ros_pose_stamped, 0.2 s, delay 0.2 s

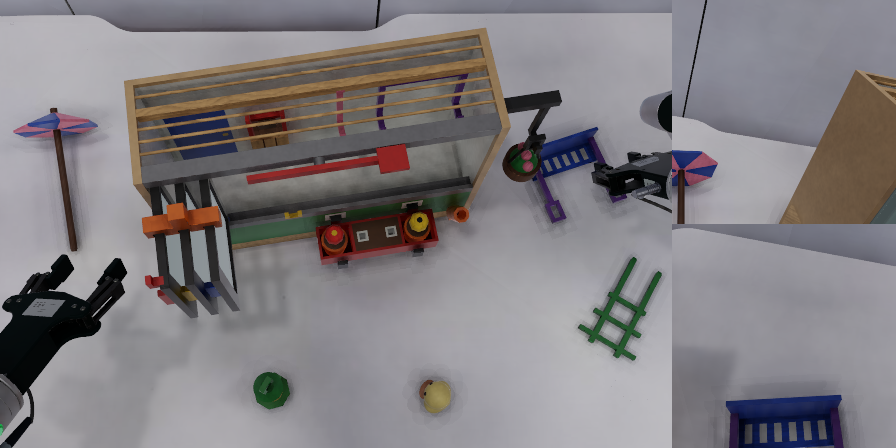R 473 -324 53, 48 16 -86, 30 -95 -1, 35. L 323 235 188, 80 -32 -51, -16 -93 33, 53. Camera 156 4 868, 30 0 -96, -1 -100 0
right_pose: {position: {x: 0.4727, y: -0.3242, z: 0.0531}, orientation: {x: -0.954, y: -0.145, z: -0.257, w: 0.043}}
right_gripper: {position: 0.0350}
left_pose: {position: {x: 0.3227, y: 0.2349, z: 0.1878}, orientation: {x: 0.869, y: 0.006, z: 0.458, w: 0.186}}
left_gripper: {position: 0.0531}

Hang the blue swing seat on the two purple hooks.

right_pose: {position: {x: 0.4748, y: -0.3225, z: 0.0480}, orientation: {x: -0.953, y: -0.154, z: -0.256, w: 0.042}}
right_gripper: {position: 0.0339}
left_pose: {position: {x: 0.3300, y: 0.2375, z: 0.1904}, orientation: {x: 0.866, y: 0.008, z: 0.465, w: 0.184}}
left_gripper: {position: 0.0537}
